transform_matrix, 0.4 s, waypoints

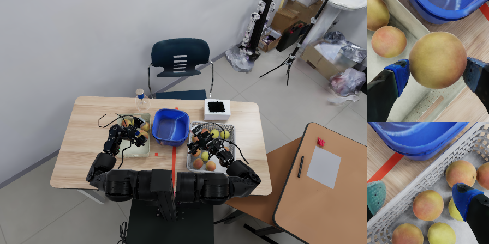R 321 -102 143, 47 47 -75, 68 -73 -4, 65. L 334 168 139, 31 -42 -85, -66 -74 12, 53. Camera -185 -45 1231, 49 0 -87, 3 -100 2
right matrix: 0.568 0.678 0.466 0.321 0.492 -0.734 0.468 -0.102 0.659 -0.037 -0.751 0.143; gripper: 0.065
left matrix: 0.682 -0.662 0.313 0.334 -0.526 -0.740 -0.420 0.168 0.509 0.122 -0.852 0.139; gripper: 0.053

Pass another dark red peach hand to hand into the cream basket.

right matrix: 0.964 0.138 0.227 0.339 0.082 -0.968 0.238 -0.173 0.253 -0.211 -0.944 0.112; gripper: 0.064
left matrix: 0.463 -0.784 0.413 0.372 -0.866 -0.500 0.019 0.264 0.192 -0.367 -0.910 0.109; gripper: 0.047
